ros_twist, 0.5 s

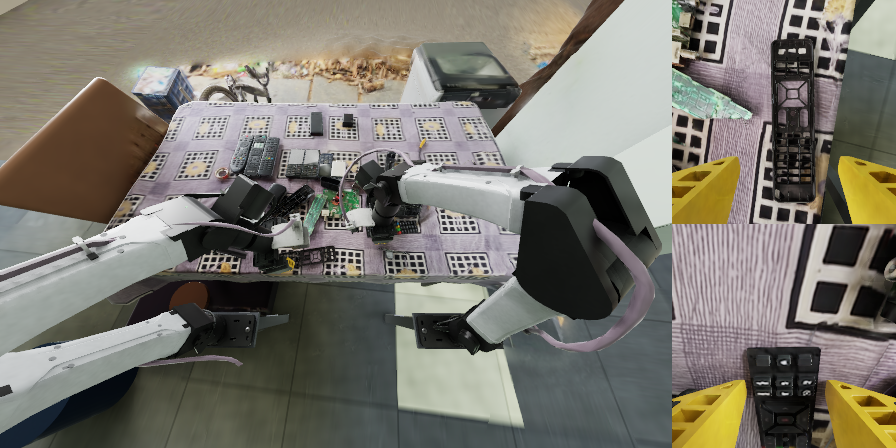R 277 -126 13, -1 -1 -100, 100 9 -1, 52. L 190 121 84, 6 -42 -90, -99 -16 1, 66. Camera 47 -4 555, 42 1 -91, 0 -100 -1

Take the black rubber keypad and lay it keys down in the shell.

right_twist: {linear: {x: 0.000, y: 0.001, z: 0.000}, angular: {x: -0.01, y: 0.00, z: -0.02}}
right_gripper: {position: 0.047}
left_twist: {linear: {x: 0.000, y: 0.000, z: 0.000}, angular: {x: 0.00, y: 0.00, z: 0.00}}
left_gripper: {position: 0.065}
